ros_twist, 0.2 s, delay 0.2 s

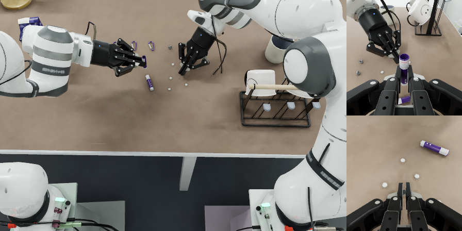R 454 -60 28, -58 49 -65, 65 76 -1, 7. L 422 76 132, 6 -91 -41, -100 -7 0, 12. Camera -146 -27 998, 40 0 -91, 2 -100 1

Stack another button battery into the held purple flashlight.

right_twist: {linear: {x: 0.012, y: 0.109, z: 0.181}, angular: {x: 0.00, y: 0.00, z: 0.00}}
right_gripper: {position: 0.000}
left_twist: {linear: {x: 0.000, y: 0.000, z: 0.000}, angular: {x: 0.00, y: 0.00, z: 0.00}}
left_gripper: {position: 0.000}
